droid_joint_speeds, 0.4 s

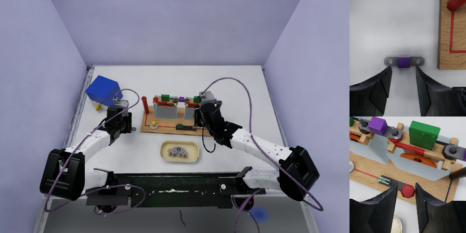R joints 41 71 41 -1 21 17, 303 -106 154, 84 26 -48, 26 -96 -7, 27. L joints -12 72 29 -3 -6 -6, 299 256 54, 70 -5 -72, -7 -100 0, 39. Camera -167 9 942, 50 -1 -86, 0 -100 0

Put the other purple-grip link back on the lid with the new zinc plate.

[0.02, -0.02, -0.02, 0.00, 0.01, 0.00, 0.51, 0.02, 0.13, -0.04, 0.18, 0.02, 0.02, 0.53]
